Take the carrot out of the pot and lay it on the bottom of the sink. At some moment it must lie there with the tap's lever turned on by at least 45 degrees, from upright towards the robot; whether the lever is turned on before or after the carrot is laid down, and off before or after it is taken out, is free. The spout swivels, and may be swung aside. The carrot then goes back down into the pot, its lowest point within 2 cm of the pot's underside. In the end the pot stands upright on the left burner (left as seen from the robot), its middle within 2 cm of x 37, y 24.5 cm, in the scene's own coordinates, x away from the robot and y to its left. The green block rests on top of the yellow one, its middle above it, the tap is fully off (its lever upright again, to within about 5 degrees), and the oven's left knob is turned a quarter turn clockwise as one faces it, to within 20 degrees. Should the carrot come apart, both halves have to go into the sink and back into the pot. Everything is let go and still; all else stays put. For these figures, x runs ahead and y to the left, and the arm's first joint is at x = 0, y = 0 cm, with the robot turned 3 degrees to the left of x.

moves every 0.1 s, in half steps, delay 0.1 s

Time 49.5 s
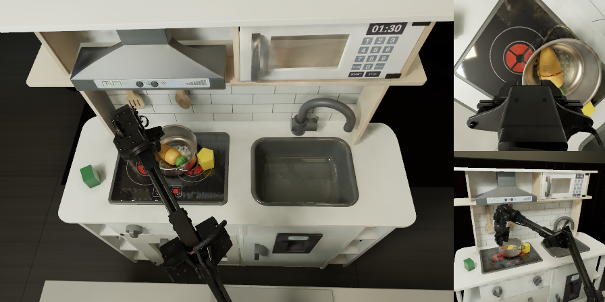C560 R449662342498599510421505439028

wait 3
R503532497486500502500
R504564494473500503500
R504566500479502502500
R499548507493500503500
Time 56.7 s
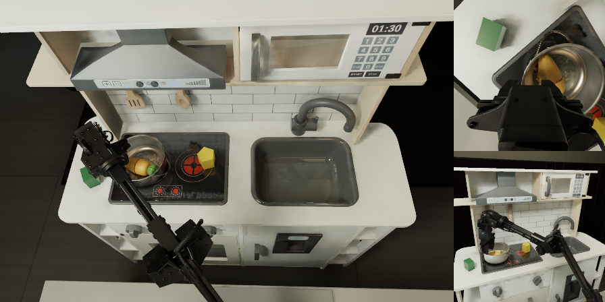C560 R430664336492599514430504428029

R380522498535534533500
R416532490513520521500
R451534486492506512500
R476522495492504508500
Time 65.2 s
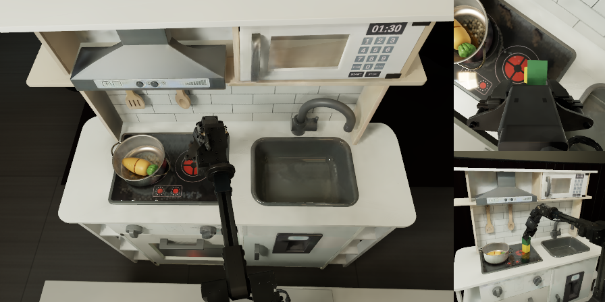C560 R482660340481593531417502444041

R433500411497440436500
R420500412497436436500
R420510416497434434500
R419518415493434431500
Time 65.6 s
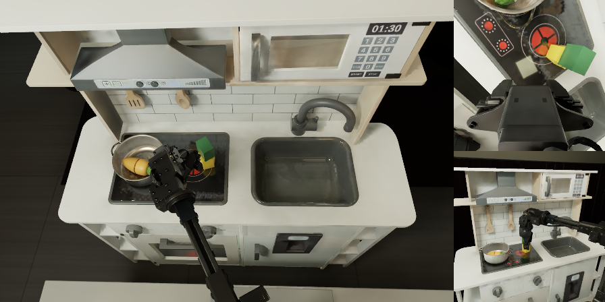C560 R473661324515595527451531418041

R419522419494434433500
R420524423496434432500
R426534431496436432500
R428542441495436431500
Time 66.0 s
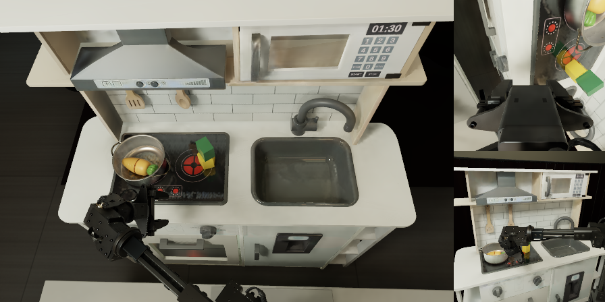C560 R459663309544582537506538408041

R435552458508430440500
R437560468519422451500
R445564477523420456500
R451566481522424454500
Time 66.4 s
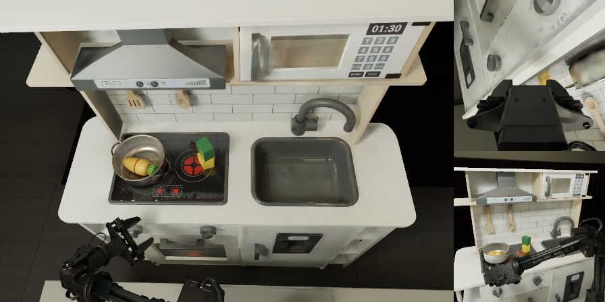C560 R447673303548557566562532428041

R456576488522426454500
R453586491522426454500
R461584495518434456500
R467580499517440458500
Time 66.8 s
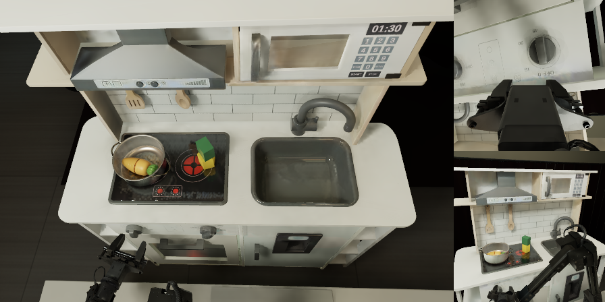C560 R437687302519532593596514475041

R480550519510466478500
R494528537502492495500
R499510539
R504506535
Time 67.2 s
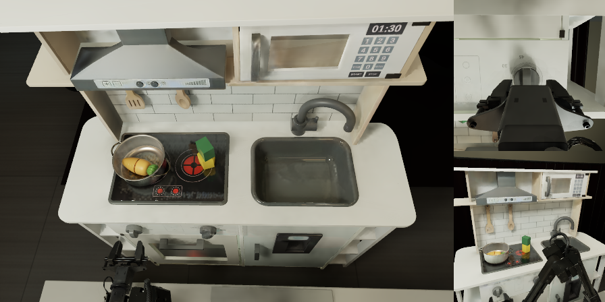C560 R432696304502524597600501498041

R498502520
R498500512
R494498507
R494496507
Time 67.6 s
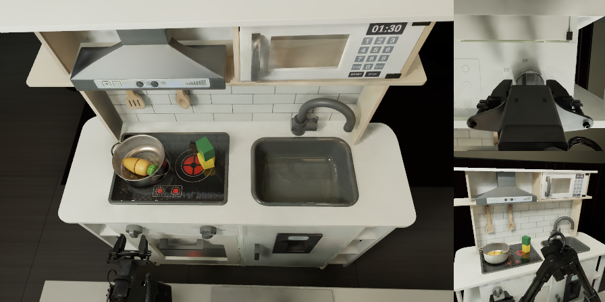C560 R433697307503524597600500497041

R497498503
hold
hold
hold
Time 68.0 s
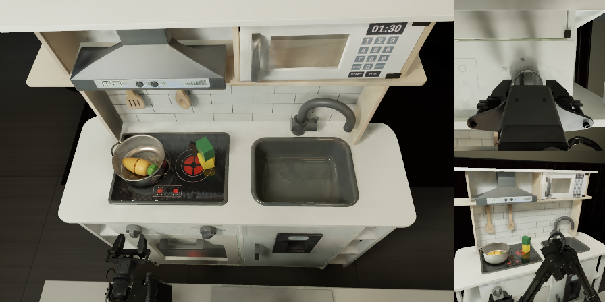C560 R432697307503524597600501497041

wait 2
R500500500499500498465
R500500500499500498465
R500500500500502500480
hold
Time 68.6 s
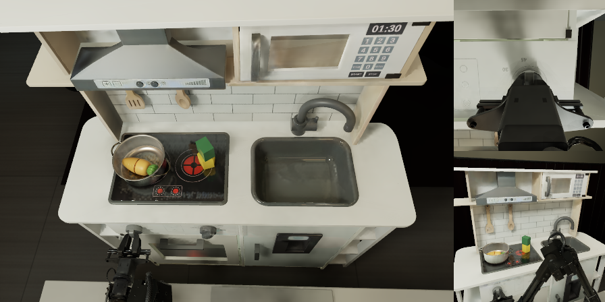C560 R433697307503524597600502496012

R497500499500498500495
R498500501500500500495
R498500501499504513490
R497500499501506528490
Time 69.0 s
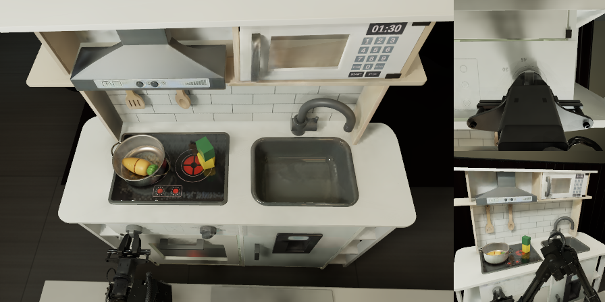C560 R433697307503524597600503496012

R500500500501512554490
R498500501502518573490
R500500500502520577490
R502500499501520580490
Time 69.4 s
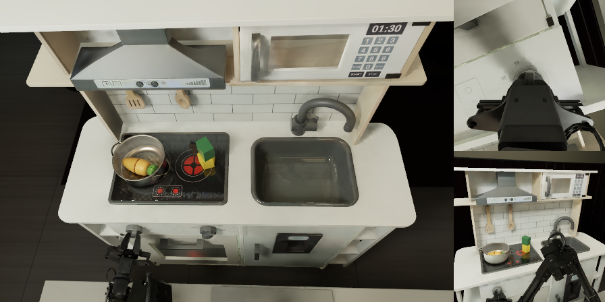C560 R433697307503525597589543486012

R502500499500522582490
R502500499500522584490
R501500497501522582490
R502500499500520578490
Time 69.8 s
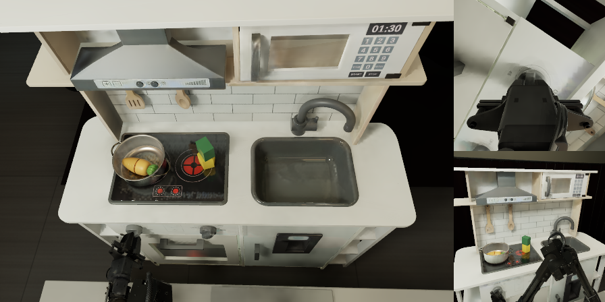C560 R434697307502525597544587476012

R502500499499516561490
R504502498500512541490
R503500497498508527490
R503502497498506516490
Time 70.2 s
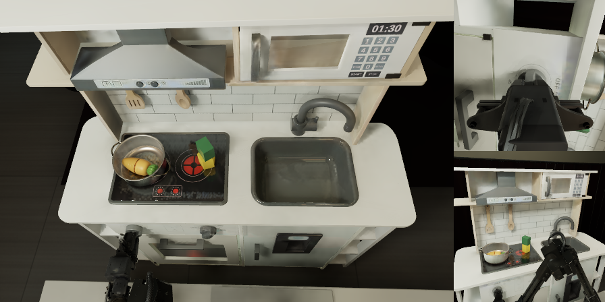C560 R434697307502525597505597475013

R503502497499504509490
hold
hold
hold
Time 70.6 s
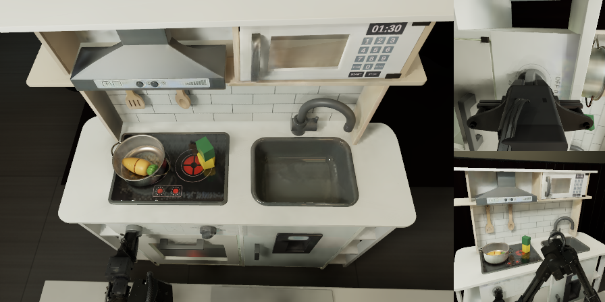C560 R434697307502525597500597475013

hold
hold
hold
R502500499499500503523
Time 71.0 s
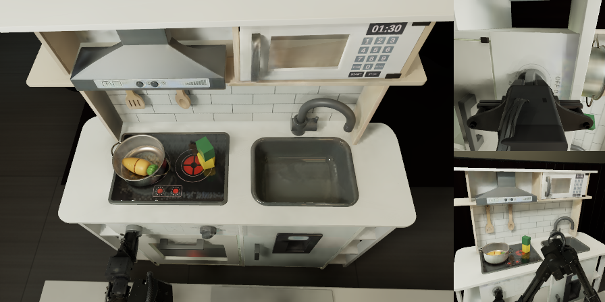C560 R434697307502525597499597475012

R500498500500500500523
R503498501499500498517
hold
hold
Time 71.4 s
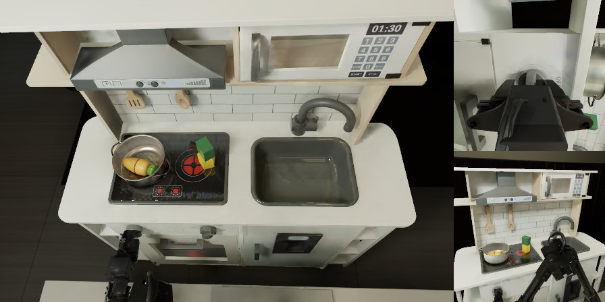C560 R434698307501526597498597474034

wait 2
R505490481501502497500
R510482461503504497500
R506476448
R499472440
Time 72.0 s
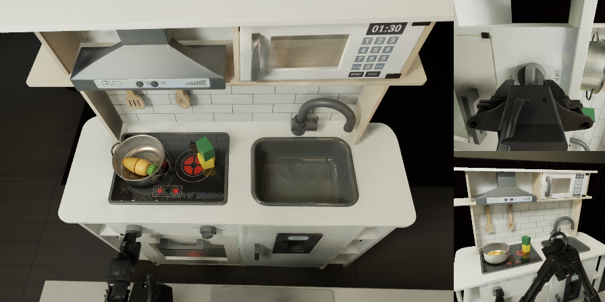C560 R436696304505526596498597474034

R496472450
R498478460
R502488478
R502494490
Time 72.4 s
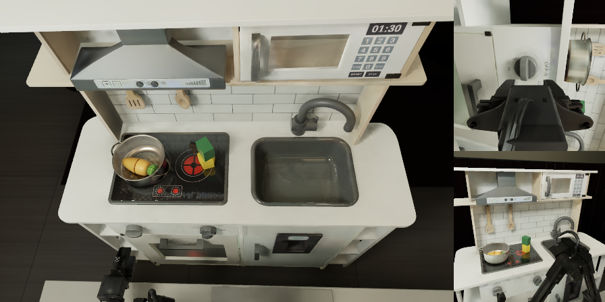C560 R435692296504526597498597474034

R505498496
R506498498
R504500498
R504500498
R504500498
hold
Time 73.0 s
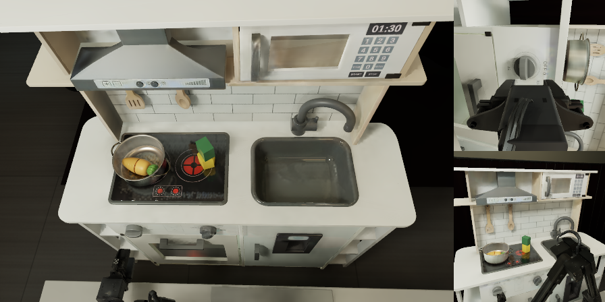C560 R435692295503525597498597475034

hold
hold
hold
hold
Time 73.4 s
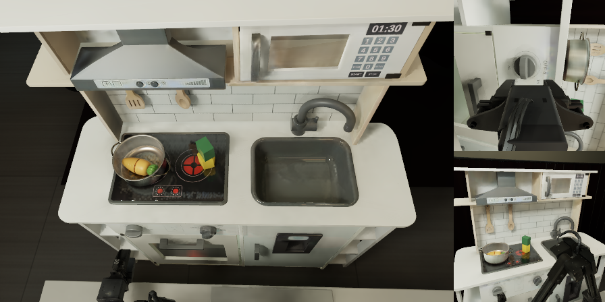C560 R435692295504525597498597475034

hold
hold
hold
hold
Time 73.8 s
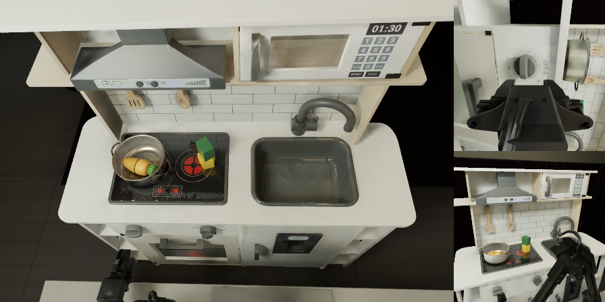C560 R435692295504525597498597475034

hold
hold
hold
hold
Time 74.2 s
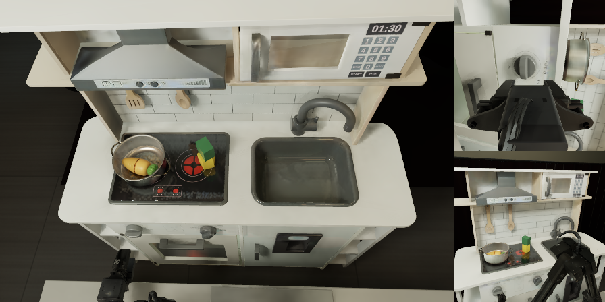C560 R435692295504525597498597475034

done
